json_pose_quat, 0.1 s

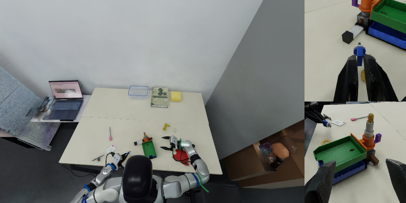R 278 -110 129, 18 95 -27, 98 -19 1, 60. L 203 148 81, 74 -55 -39, -60 -80 -2, 6. Camera -48 -63 1021, 62 3 -79, 2 -100 -2
{"right": {"position": [0.278, -0.110, 0.129], "rotation": [0.383, -0.613, -0.509, -0.467], "gripper": 0.060}, "left": {"position": [0.203, 0.148, 0.081], "rotation": [0.167, 0.788, -0.270, 0.528], "gripper": 0.006}}

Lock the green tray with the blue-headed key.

{"right": {"position": [0.276, -0.113, 0.132], "rotation": [0.384, -0.612, -0.508, -0.469]}, "left": {"position": [0.207, 0.124, 0.096], "rotation": [0.192, 0.772, -0.292, 0.531], "gripper": 0.000}}
